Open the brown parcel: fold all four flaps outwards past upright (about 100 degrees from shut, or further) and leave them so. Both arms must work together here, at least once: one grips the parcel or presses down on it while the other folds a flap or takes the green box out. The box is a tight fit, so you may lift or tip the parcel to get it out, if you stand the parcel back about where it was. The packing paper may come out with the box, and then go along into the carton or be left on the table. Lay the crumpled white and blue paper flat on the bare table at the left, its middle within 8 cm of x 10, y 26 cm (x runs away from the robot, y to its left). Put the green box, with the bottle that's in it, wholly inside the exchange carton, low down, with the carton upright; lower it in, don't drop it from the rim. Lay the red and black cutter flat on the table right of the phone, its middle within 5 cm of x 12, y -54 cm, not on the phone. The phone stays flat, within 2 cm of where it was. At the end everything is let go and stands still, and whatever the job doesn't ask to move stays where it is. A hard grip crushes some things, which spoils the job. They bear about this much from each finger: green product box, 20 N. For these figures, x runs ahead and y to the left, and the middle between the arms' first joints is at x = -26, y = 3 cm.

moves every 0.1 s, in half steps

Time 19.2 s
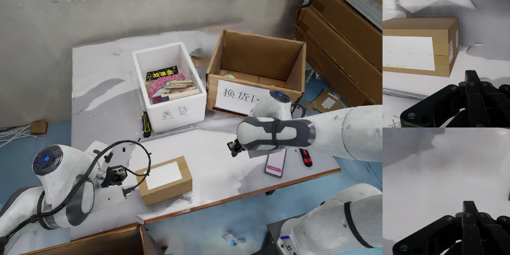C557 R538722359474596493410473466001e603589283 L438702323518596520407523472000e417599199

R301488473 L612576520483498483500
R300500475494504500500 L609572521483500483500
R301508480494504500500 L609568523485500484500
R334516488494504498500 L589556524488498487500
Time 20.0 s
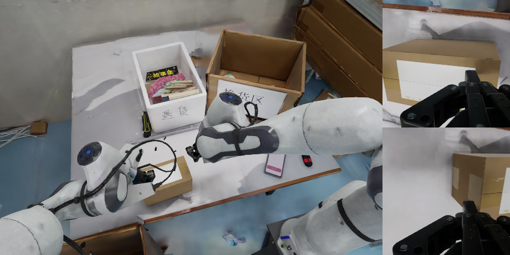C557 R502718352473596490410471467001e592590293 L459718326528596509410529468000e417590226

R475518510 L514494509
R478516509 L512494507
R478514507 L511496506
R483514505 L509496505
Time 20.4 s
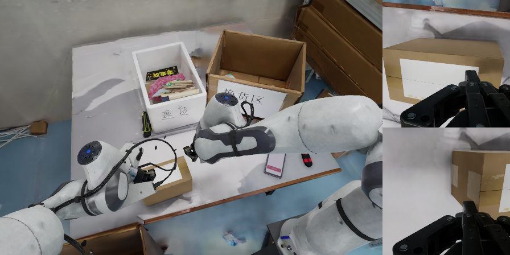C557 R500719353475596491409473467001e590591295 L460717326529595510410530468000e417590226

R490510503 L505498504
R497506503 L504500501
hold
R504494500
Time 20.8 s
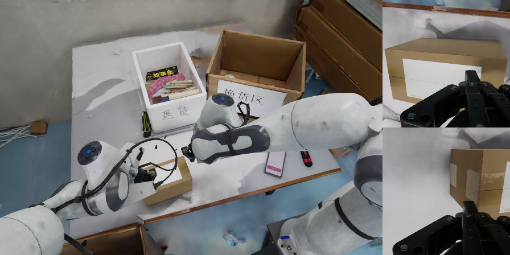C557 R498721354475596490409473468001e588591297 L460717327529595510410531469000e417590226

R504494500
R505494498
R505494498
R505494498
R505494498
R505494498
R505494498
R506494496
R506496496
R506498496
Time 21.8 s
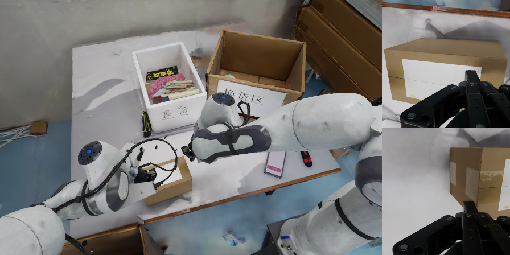C557 R498720354475596491409473468001e588591296 L460717327529595510410531469000e417590226

R507500494
R506502496
R503502497
hold
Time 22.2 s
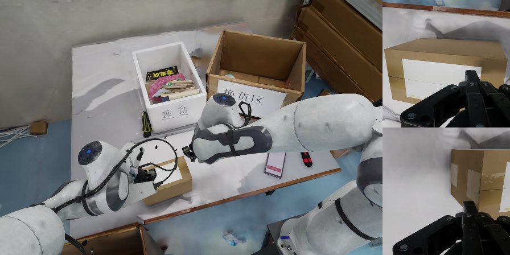C557 R499720353475596491409473468001e589591296 L460717327529595510410531469000e417590226

hold
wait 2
R499522502 L499514504
R499544502 L500530506
R497556501 L498538506
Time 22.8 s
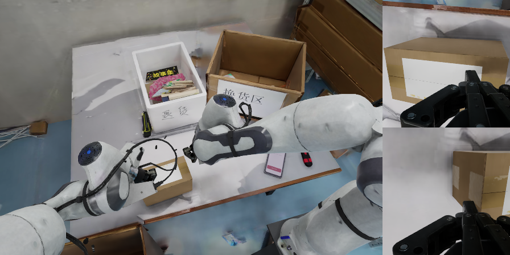C557 R500721353476597491409474468001e589591296 L460719327530595510410532469000e417590228

R490562505 L499542502
R482554504 L496540499
R473544503 L494536498
R465532502 L492534497
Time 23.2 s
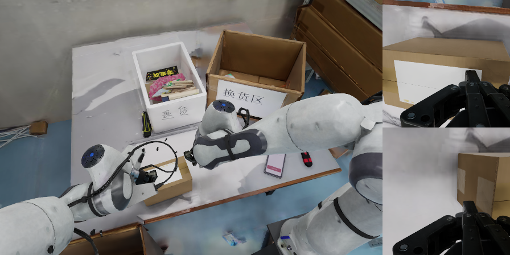C557 R501727352477597491409475468001e586592298 L460723328530595511410532469000e418589234

R460522500 L489536494
R455516500 L485546488
R452514502 L482554485
R456516503 L481554482496500505500
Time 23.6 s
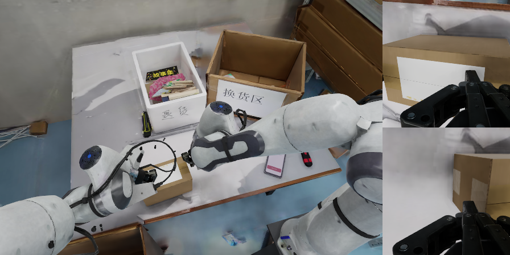C557 R498727351476597491409475467001e585592299 L461723329532594513411535469000e418589234

R460516504 L482554480493500506500
R468514507 L480554478493500508500
R472508507 L480554478493500508500
R474504507 L480554478493500508500
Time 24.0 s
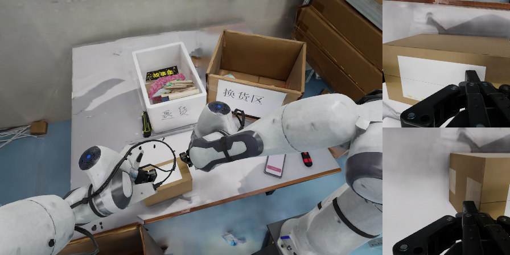C557 R496726351476597491409474467001e585592299 L461723330533594513412535469000e418589235

R476498506 L480554478493500508500
R479494505 L480554478493500508500
R479490505 L480554478492500510500
R480482508 L480554478492502510500
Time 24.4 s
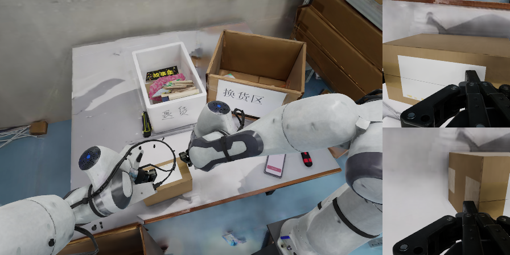C557 R496726351476597491409474467001e585592299 L461723330533593513412535469000e418589235

R479474509 L480554478492502510500
R480468514 L480554478492502510500
R479464518 L480554478492502510500
R480464520 L480554478492502510500
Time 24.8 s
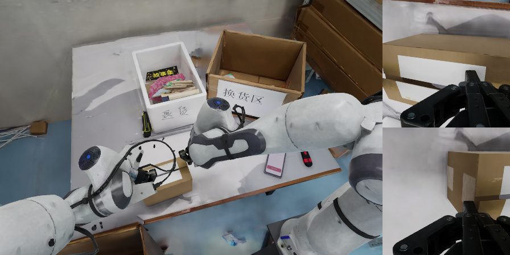C557 R496723352476597491409474467000e586592298 L461723330533593513412535469000e418589235

R479468522 L480554478492502510500
R482476519 L480554478492502510500
R483482517 L480554478492502510500
R493490512 L480554478492502510500
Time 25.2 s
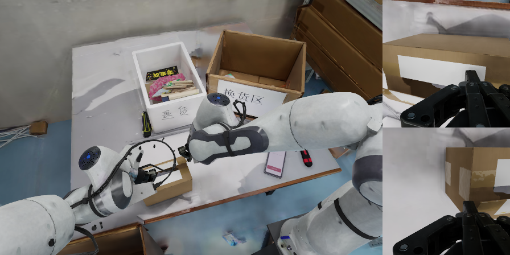C557 R495719353475597491409474467000e587592297 L461723330533593513412535469000e418589235

R500494511 L480554478492502510500
R505496510 L480554478492502510500
R511498510 L480554478492502510500
R517498511 L480554478492502510500
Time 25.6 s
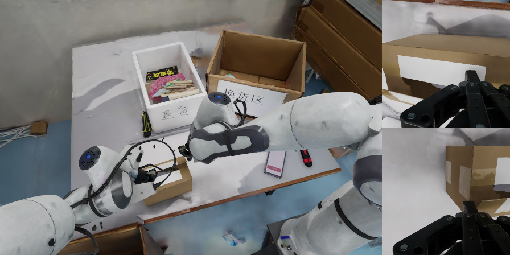C557 R496719354475596491409474468000e588591297 L461723330533593513412535469000e418589235

R521500508 L480554478492502510500
R519500507 L480554478492502510500
R513500505 L480554478492502510500
R508500503 L480554478492502510500
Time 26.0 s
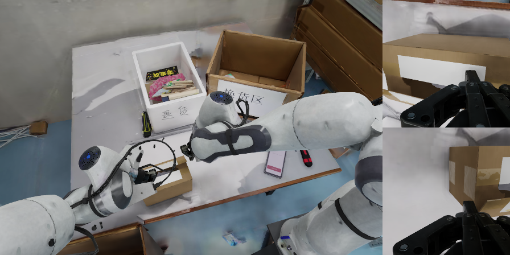C557 R498719354476597491409474469000e588591297 L461723330533593513412535469000e418589235

R505500504 L480554478492502510500
R505500504 L480554478492502510500
R503500503 L480554478492502510500
L480554478492502510500
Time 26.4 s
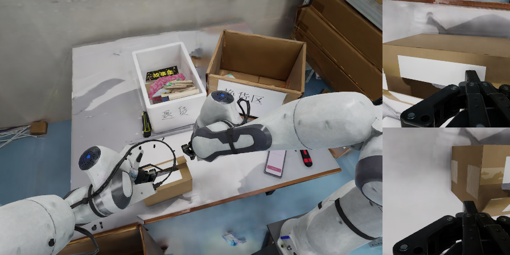C557 R499719355476597491409474468000e589591297 L461723330533593513412535469000e418589235

L480554478492502510500
R495500496 L480554478492502510500
R495500496 L480554478492502510500
R497500497 L480554478492502510500
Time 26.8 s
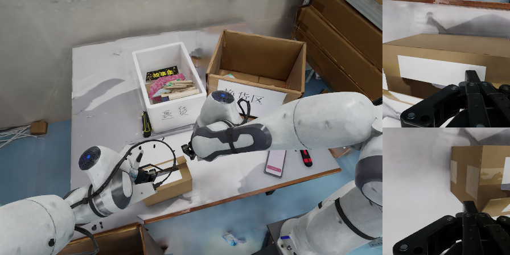C557 R498719355475596491409474467000e589591296 L461723330533593513412535469000e418589235

L480554478492502510500
L480554478492502510500
L480554478492502510500
L480554478492502510500
R506502472501500496500 L480554478492502510500
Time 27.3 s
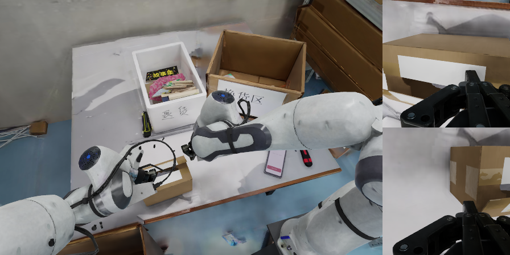C557 R498719355475596490409473468000e589591296 L461723330533593513412535469000e418589235

R514504444503500491500 L480554478492502510500
R520504418505500487500 L480554478492502510500
R519500432507502488500 L480554478492502510500
R489502449511502481500 L480554478492502510500
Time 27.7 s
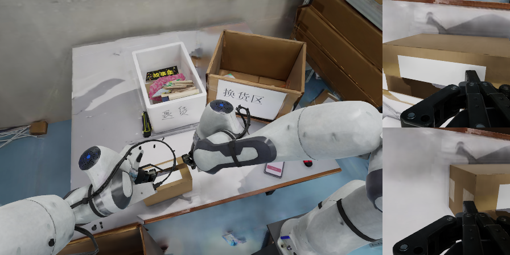C557 R500720345479597490408477467000e590591292 L461723330533593513412535469000e418589235

R457504465514502473500 L480554478492502510500
R438510473513502471500 L480554478492502510500
R418510502511502470500 L480554478492502510500
R408514536509502469500 L480554478492502510500
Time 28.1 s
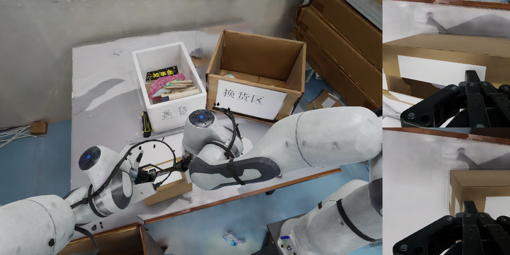C557 R495718340493600499406493465000e588591292 L461723330533593513412535469000e418589235

R407508566504502478500 L480554478492502510500
R408502583500502487500 L480554478492502510500
R416508595498502493500 L480554478492502510500
R425512605500502494500 L480554478492502510500
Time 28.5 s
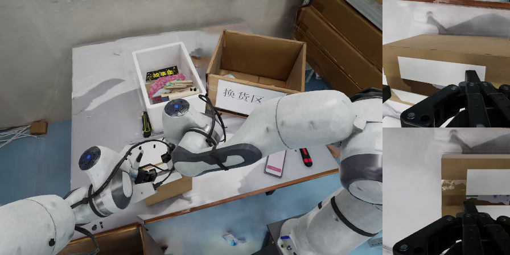C557 R485715348498600499406498465000e581594301 L461723330533593513412535469000e418589235

R442516589502502494500 L481554476492502510500
R448528583495502492500 L481524476492502510500
R449538579487500489500 L481494476492502510500
R452538572487498489500 L481482476491500507500
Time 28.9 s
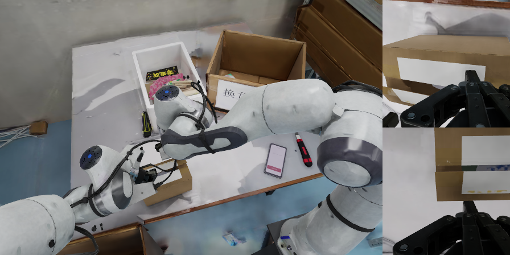C557 R480715358500600495406498467000e575598310 L460723330532594513411534470000e418589235

R454532528477498487500 L462482492494500500500
R458526480469498484500 L446484514499498491500
R461520460471500487500 L446484520502500490500
R474526443466500488500 L443486532504500484500
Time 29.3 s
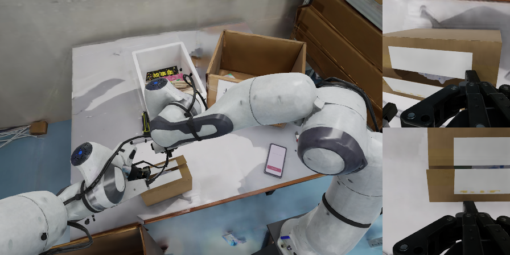C557 R477716355507598481406500466000e570602316 L454723333534593513412536469000e417589236

R492538435462500486500 L445488539503502480500
R499542451469500486500 L458492533502502484500
R496548471478500490500 L475506523500502489500
R491550484483500494500 L491516514
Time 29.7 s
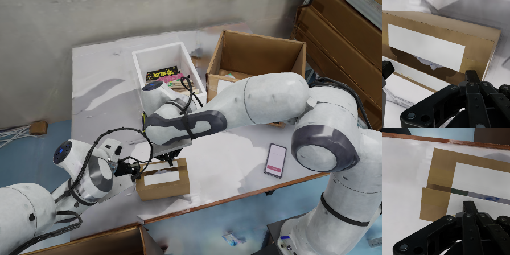C557 R478718347512594469406501466000e568604318 L447722337541590515415543470000e415589238

R489556490489502496500 L500522504
R489562496492502497500 L499524502
R490560492494502498500 L497526501
R492564486494502498500 L496532500
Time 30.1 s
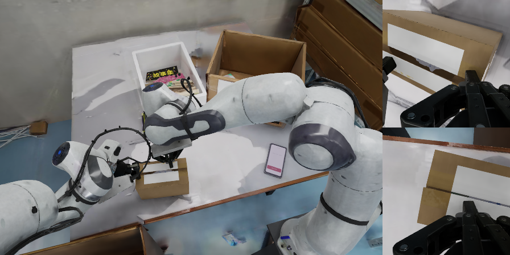C557 R478720346512593467406500466000e568605319 L447723337543589516416545471000e415589239

R496564475494502498500 L496532499
R501564462 L494532498
R504560455 L494532498494500504500
R507556447 L494532498494500504500
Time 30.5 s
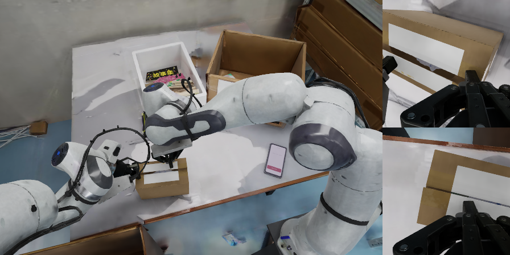C557 R478720346512594467406500466000e568605319 L447723337543589516416546471000e415589240

R507546447495500496500 L494532498494500504500
R507534445493500495500 L494532498494500504500
R507522445493500495500 L494532498494500504500
R512510451494500493500 L494532498494500504500
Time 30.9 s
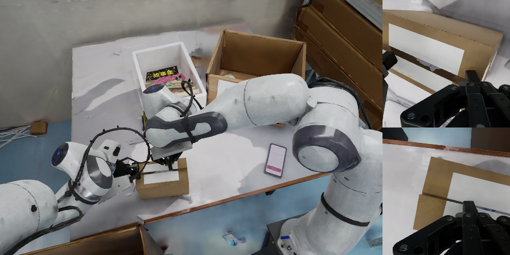C557 R478719343511594466406499466000e569604317 L447723337543589516416546471000e415589240

R516502451498500495500 L494532498494500504500
R521494450503502497500 L494532498494500504500
R527496439516502502500 L495534496496500505500
R533498429528504506500 L494534493496500505500
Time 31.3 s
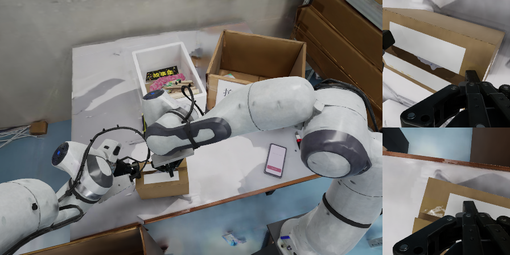C557 R480718335511594467407498464000e571601313 L448723338544588517417547471000e415589240

R532502437528506506500 L494534493495500507500
R536516430531506507500 L493534491493502506500
R536530432533508508500 L493534491493502506500
R532536442531508509500 L493532491493502506500
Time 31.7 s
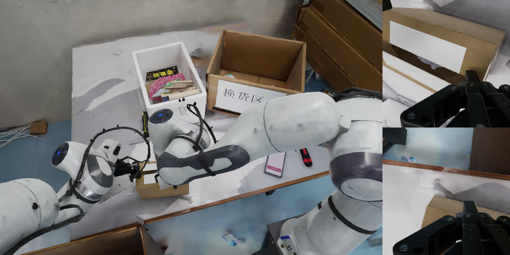C557 R484719324507598480407499464000e577595302 L448723338544588517417547471000e415589240

R525536462531506507500 L493532491493502506500
R516532487531504507500 L493532491493502506500
R508492507536502494500 L493532491493502506500
R501456513539500482500 L493534489493502506500
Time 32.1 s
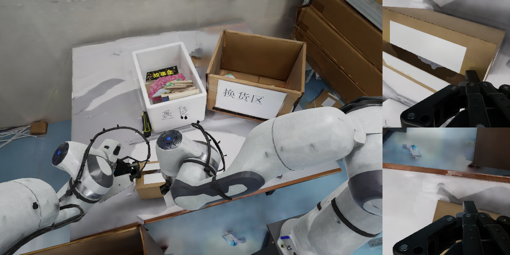C557 R487722320506600493406503465000e581593296 L448723338544588517417547471000e415589240

R483456534530502481500 L493532489493502506500
R467470548521502489500 L493532489493502506500
R458492561513502494500 L493532489493502506500
R465510553508502496500 L493532489493502506500
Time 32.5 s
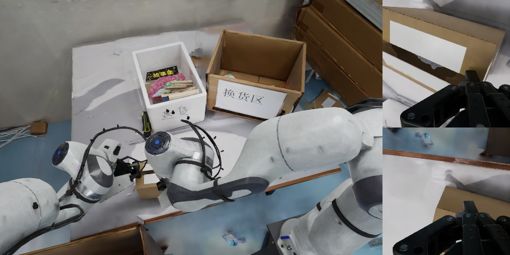C557 R486716324511599502407511465000e581593295 L448723338544588517417547471000e415589240

R467522550506502496500 L493532489493502506500
R466528545504502495500 L493532489493502506500
R464528544504502495500 L493532489493502506500
R465524543504502495500 L493532489493502506500
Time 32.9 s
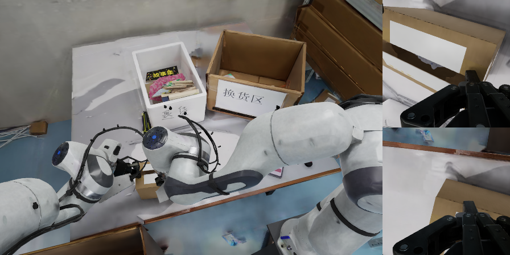C557 R484717328512599503407512465000e579594298 L448723338544588517417547471000e415589240

R466522541504502495500 L493532489493502506500
R467522537504502495500 L493532489493502506500
R469522538506502496500 L493532489493502506500
R470522536506502496500 L493532489493502506500
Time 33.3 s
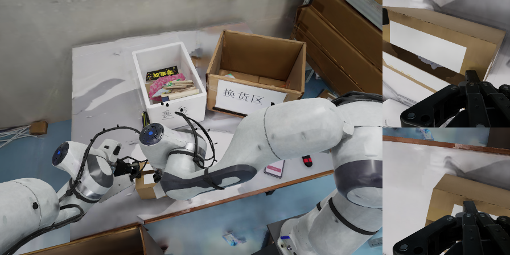C557 R482718331512599502407512465000e577595300 L448723338544588517417547471000e415589240

R473522533506502496500 L493532489493502506500
R477520528506502496500 L493532489493502506500
R478520524505502498500 L493532489493502506500
R479518522505502498500 L493532489493502506500
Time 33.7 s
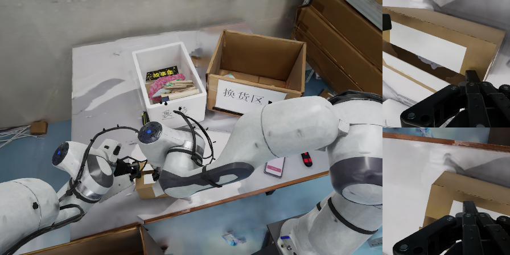C557 R481718332512599502407512465000e575596302 L448723338544588517417547471000e415589240

R482518521505502498500 L493532489493502506500
R482518521505502498500 L493532489493502506500
R483518517 L493532489493502506500
R486516510 L493532489493502506500
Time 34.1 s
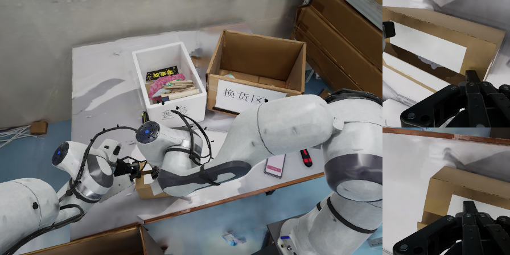C557 R480719335513599504407514466000e574597303 L448723338544588517417547471000e415589240

R490512503 L493532489493502506500
R496504499 L493532489493502506500
R500496496 L493532489493502506500
R503492497 L493532489493502506500
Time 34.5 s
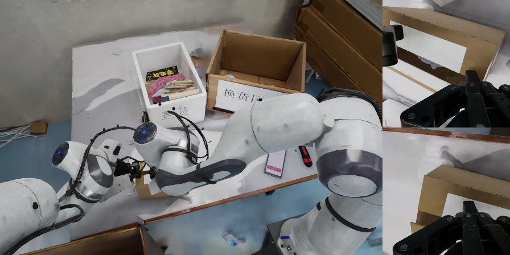C557 R478721335514599504407514467000e572598305 L448723338544588517417547471000e415589240

R505492498 L493532489493502506500
R506492500 L493532489493502506500
R508494501 L493532489493502506500
R508494501 L493532489493502506500
R506494500 L493532489493502506500
R506494500 L493532489493502506500
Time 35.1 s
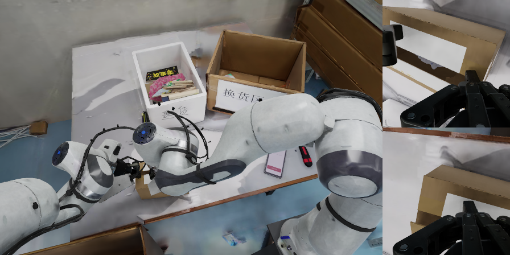C557 R478721335514599504407514467000e572598305 L448723338544588517417547471000e415589240

R506496500 L493532489493502506500
R507498498 L493532489493502506500
R505500498 L493532489493502506500
R505502498 L493532489493502506500
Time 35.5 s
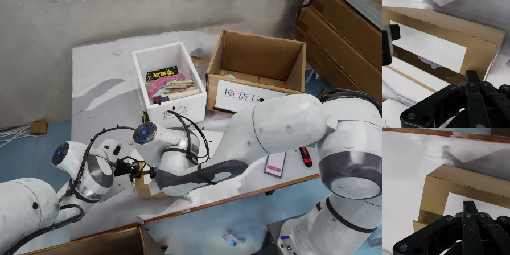C557 R479720335514599505407514467000e572597304 L448723338544588517417547471000e415589240

L493532489493502506500
L493532489493502506500
L493532489493502506500
L493532489493502506500
L493532489493502506500
R499504508510508508500 L493532489493502506500
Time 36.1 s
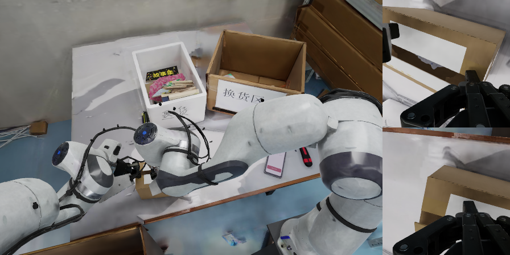C557 R479720335514599505407514467000e573597304 L448723338544588517417547471000e415589240

R503506516518516515500 L493532489493502506500
R509508521526522522500 L493532489493502506500
R516508521530524524500 L493532489493502506500
R520506520532526524500 L493532489493502506500
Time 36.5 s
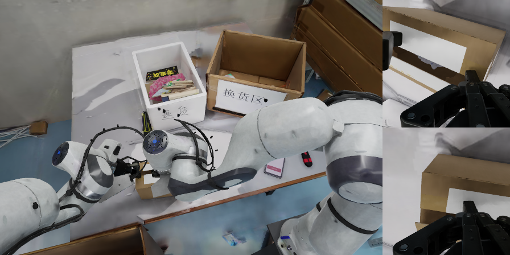C557 R479722339504599516403508478000e575596302 L448723338544588517417547471000e415589240

R521504518530526524500 L493532489493502506500
R518502521524518517500 L493532489493502506500
R512500526519510511500 L493532489493502506500
R505488527511506506500 L493532489493502506500
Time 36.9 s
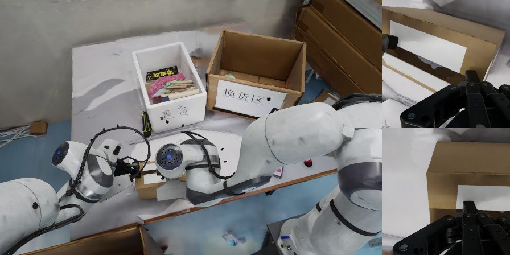C557 R482723342498596529401502488000e578594299 L448723338544588517417547471000e415589240

R499480525505504504500 L493532489493502506500
R494472528499502502500 L493532489493502506500
R493466530493500502500 L493532489493502506500
R490470539481500499500 L493532489493502506500
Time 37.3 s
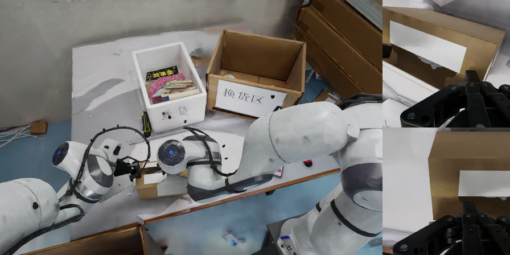C557 R482719345497596529401500489000e580594298 L448723338544588517417547471000e415589240

R491474548470500495500 L493532489493502506500
R489486564462500494500 L493532489493502506500
R486498567460498494500 L493532489493502506500
R479512563461498496500 L493532489493502506500
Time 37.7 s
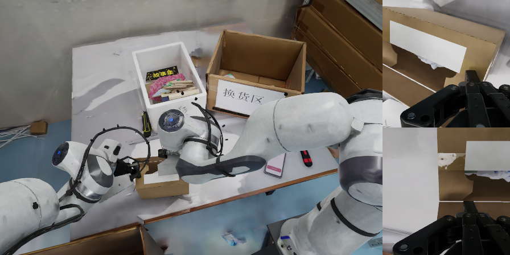C557 R483714354499599515401501489000e580594301 L448723338544588517417547471000e415589240

R473524543467498496500 L493532489493502506500
R467530532471500498500 L493532489493502506500
R468532524473500499500 L493532489493502506500
R469528521475498499500 L493532489493502506500
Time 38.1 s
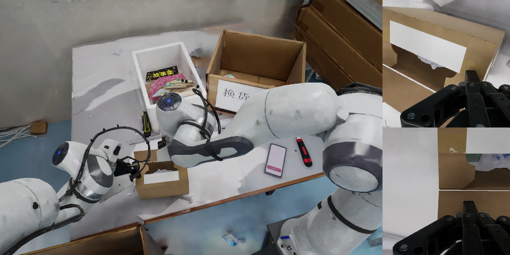C557 R482716360501600506401501489000e577596307 L448723338544588517417547471000e415589240

R473524522477498500500 L493532489493502506500
R475520521477498498500 L493532489493502506500
R476520519479500499500 L493532489493502506500
R474518518478500501500 L493532489493502506500
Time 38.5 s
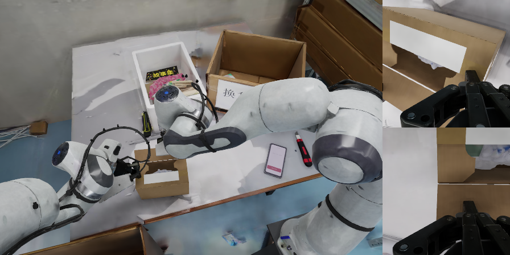C557 R482717363502600500401502489000e575598311 L448723338544588517417547471000e415589240

R474520518478500501500 L493532489493502506500
R478518513480498501500 L493532489493502506500
R478518509482498502500 L493532489493502506500
R480516503486498503500 L493532489493502506500
